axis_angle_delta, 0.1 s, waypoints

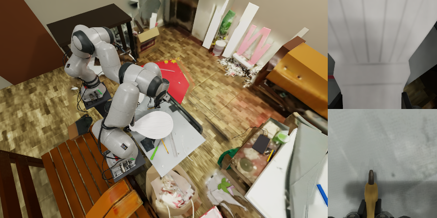R 391 -46 18, -26 7 -96, -28 -96 0, 15. L 97 -130 66, 15 -9 -99, -50 -87 0, 69. Camera 103 -657 1131, 27 42 -86, 85 -53 0

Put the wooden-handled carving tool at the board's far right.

right position: 2.2 -0.2 3.0; rotation: -0.15 -0.29 0.94 0.1; gripper: 0.0
left position: 0.0 0.0 0.0; rotation: 0.68 -0.16 -0.71 0.2; gripper: 3.0
